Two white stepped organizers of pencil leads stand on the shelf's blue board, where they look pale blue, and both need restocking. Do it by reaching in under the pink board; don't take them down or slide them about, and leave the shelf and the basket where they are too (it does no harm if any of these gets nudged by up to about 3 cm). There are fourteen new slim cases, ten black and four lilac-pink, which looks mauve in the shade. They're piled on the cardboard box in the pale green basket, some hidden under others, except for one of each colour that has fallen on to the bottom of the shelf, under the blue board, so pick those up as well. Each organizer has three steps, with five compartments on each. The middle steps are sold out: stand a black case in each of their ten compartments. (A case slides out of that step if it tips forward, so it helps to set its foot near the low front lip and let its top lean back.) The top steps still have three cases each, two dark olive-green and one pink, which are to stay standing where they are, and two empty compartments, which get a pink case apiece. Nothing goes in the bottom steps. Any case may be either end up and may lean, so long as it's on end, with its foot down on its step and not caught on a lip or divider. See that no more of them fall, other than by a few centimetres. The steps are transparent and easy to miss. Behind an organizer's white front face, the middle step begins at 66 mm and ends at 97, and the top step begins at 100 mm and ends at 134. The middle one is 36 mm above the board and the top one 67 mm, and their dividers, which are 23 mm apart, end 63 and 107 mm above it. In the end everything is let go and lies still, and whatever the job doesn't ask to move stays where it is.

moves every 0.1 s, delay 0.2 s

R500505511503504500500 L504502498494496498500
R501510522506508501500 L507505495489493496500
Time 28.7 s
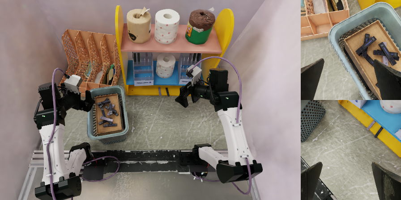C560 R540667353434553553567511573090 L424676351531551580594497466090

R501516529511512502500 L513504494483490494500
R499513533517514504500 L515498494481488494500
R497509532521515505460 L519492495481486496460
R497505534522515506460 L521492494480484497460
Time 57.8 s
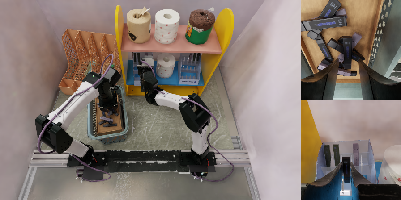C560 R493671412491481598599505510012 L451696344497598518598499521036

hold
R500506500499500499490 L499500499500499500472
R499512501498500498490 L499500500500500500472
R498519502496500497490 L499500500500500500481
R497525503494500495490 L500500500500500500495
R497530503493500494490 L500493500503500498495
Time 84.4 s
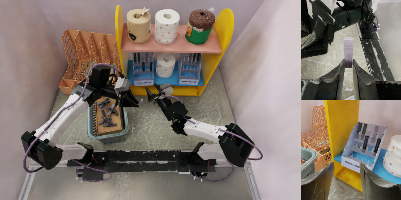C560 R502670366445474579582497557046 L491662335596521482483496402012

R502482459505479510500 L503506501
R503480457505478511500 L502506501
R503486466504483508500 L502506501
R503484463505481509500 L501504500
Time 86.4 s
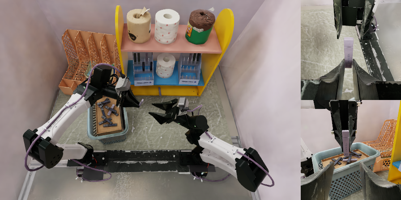C560 R504665332413459527527507596046 L492664336596520481481494402012

R499482498503499504500
R499482498503499504500
R499482498503499504500
R499485499503499503500
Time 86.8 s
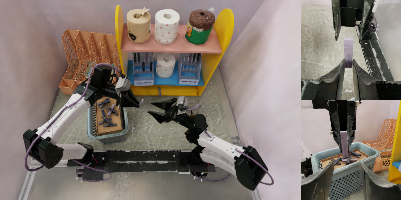C560 R504665333413459527527507596046 L492664336596520481481494402012

R500491499
R500497500
hold
hold
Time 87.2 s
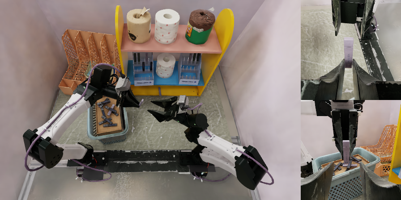C560 R503661332414456525526505597046 L492664336596520481481494402012

R492496502500498500500
R484491503500497499500
R481489504500496500500
R482491503500497499500
R487497504499498499500
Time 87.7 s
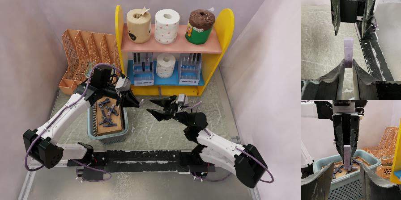C560 R501658333414455523523504597046 L492664336596520481481494402012

R492494502
R492496503
R492498503499499499500
R493498503
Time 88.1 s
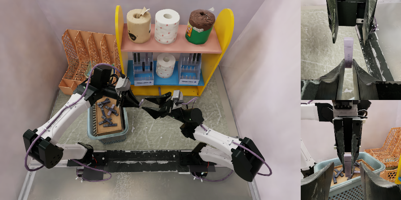C560 R497656334413456520520505598046 L492664336596520481481494402012

R494499504
R494500503
R495502502
R497503503
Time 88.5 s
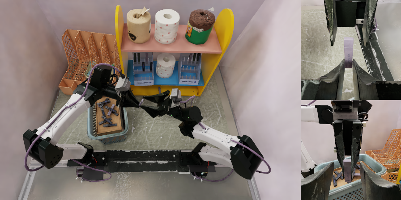C560 R495654334413455519519505598046 L492664336596520481481494402012

R498504503
R498504504
R499504503
R499505504
R499505504
R499504503
R499503503
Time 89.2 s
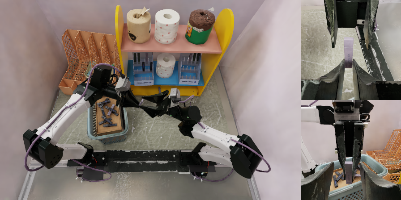C560 R494654334412456518518505598046 L492664336596520481481494402012

R500502502
R501501502
hold
hold
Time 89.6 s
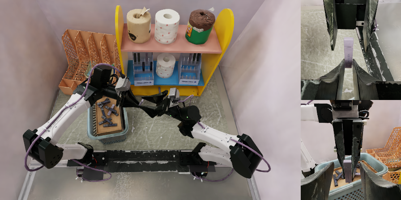C560 R493655334412457520519506598046 L492664336596520481481494402012

hold
R500499500501499500460
R500499500501499500460
R500499500501499500472
